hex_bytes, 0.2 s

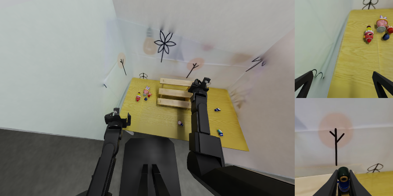R 349 442 392, 28 8 96, 96 1 -28, 20. L -180 526 182, -10 56 82, 99 15 2, 99. Base. Camera 676, 0 86 50, 100 0 0

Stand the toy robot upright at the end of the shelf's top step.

7EB7E08088067F97F0F3680080080080080080002D800800800
